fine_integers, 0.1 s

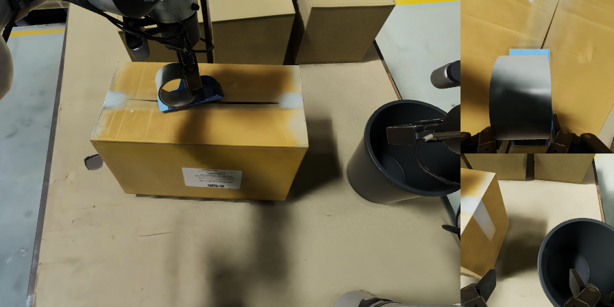R 347 -374 402, 49 -2 -87, 2 -100 4, 89. L 557 21 338, -13 -6 -99, 98 15 -14, 58. Camera 138 -9 864, 40 -5 -91, -13 -99 0
34744,-37448,40183,30109,485,7815,8870,55712,2055,33808,-20018,-23350,1978,5791

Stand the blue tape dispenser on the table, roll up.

34746,-37448,40187,30109,486,7817,8870,55430,2300,33809,-20154,-23275,2114,1739
